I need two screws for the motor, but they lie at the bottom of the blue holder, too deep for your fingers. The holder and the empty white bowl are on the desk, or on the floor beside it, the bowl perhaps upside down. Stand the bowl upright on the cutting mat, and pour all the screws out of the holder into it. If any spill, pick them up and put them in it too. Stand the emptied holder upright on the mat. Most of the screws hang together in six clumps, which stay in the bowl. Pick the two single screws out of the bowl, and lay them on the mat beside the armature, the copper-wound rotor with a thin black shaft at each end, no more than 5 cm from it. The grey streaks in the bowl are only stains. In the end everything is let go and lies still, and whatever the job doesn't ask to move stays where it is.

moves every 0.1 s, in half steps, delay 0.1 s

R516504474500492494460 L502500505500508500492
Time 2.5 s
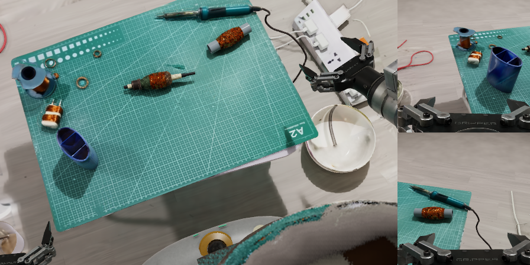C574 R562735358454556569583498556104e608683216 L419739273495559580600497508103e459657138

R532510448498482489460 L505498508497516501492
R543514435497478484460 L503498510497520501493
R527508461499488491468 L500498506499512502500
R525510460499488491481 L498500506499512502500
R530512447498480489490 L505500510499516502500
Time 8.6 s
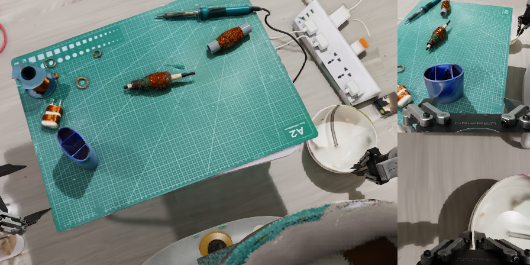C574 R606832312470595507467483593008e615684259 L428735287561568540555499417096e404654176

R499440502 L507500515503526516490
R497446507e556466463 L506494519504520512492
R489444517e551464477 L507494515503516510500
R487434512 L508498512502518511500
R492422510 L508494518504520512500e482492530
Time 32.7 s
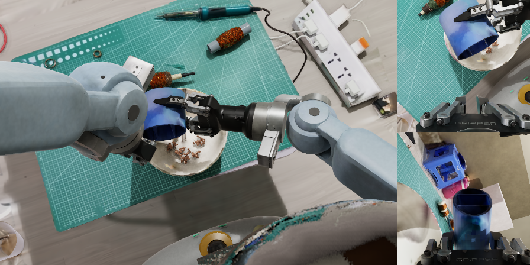C574 R481735325404522518488411544049e613686252 L475714296500600500590500456017e427566272

R501502496441512510490 L525556514507510494500
R501502498443512511490e502498501 L524558511504512495500
R503502499434516512490e501500498 L525564518506514496500e487574529
R501506496441512510490 L520558514506512496500e481572523
R530504499467512507490 L524554511505510493500
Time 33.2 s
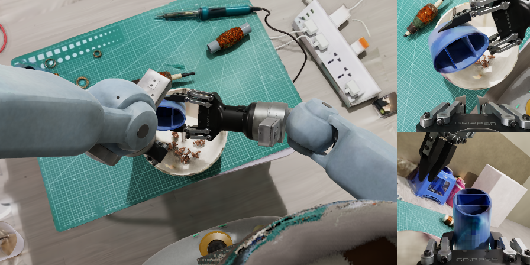C574 R481734325404523518505452587049e613686251 L480728301504600507584500446017e426579279

R560502505484512503490 L523554517507512494500
R578506503487512500490 L523558517507512494500
R546500502494508500490 L514536507503508497500e485552505
R545500500494508500490 L509538503501506498500e480556501
R559498503490510503490 L514548509503506497500
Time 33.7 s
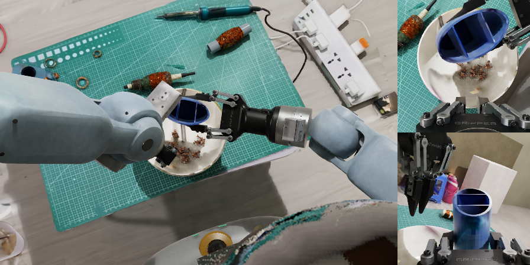C574 R493735325406523523514465593049e620682246 L485739305509599511578500438017e424593283

R579504506489512502490 L516562508503506497500
R548502503494508500490 L509540503e493548502
R546500502494508500490 L503542499e486552497
R559496503490510503490 L502552501
R578504503489512502490 L501564498
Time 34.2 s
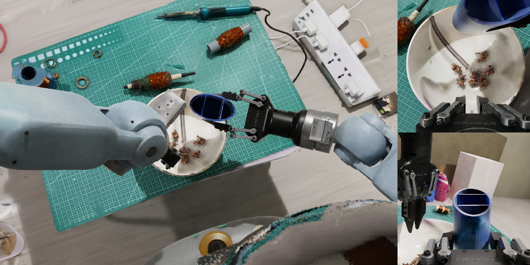C574 R507734327407524529523473594049e626677241 L487751307511598513576500435017e423605284

R547502500494508500490 L501540498
R545504500492508499490 L499516497e488524491
R558504505489510502490 Le485516490
R575512505489512500490e521476474
R571524503489514500490e510484472
